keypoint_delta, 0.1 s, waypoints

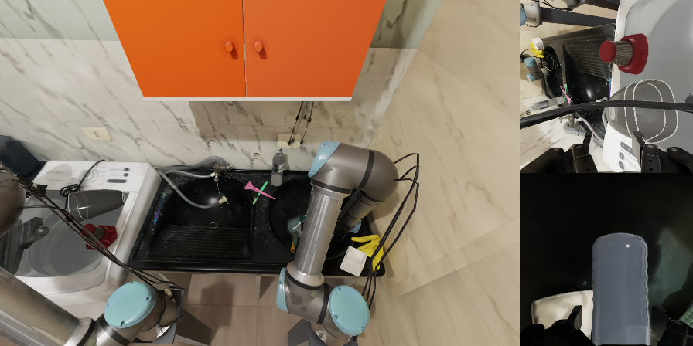R 311 1095 525, 6 97 -24, -97 0 -25, 82. L -833 677 499, 74 62 26, -65 76 3, 50. Camera 971, 1 75 67, 100 -2 0

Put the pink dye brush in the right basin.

R465425505461503509538501513 L500500499498502501503495501
